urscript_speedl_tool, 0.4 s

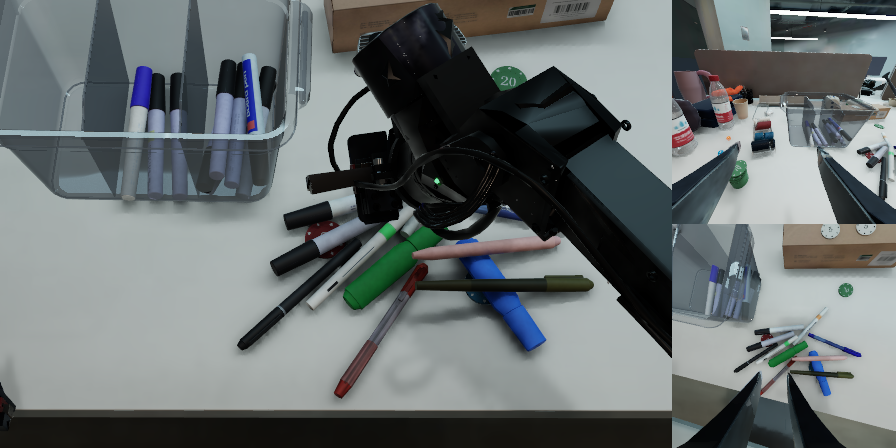R 62 668 367, -16 90 41, 98 8 21, 30. L -294 669 256, 3 1 100, 100 0 -3, 88. Camera 847, 1 90 44, 100 -2 0

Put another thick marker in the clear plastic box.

speedl(in_tool([-0.022, 0.030, -0.003, -0.07, -0.01, -0.01]), a=5) # right
rq_move(164) # right
speedl(in_tool([0.000, 0.000, 0.000, 0.00, 0.00, 0.00]), a=5) # left
rq_move(0) # left
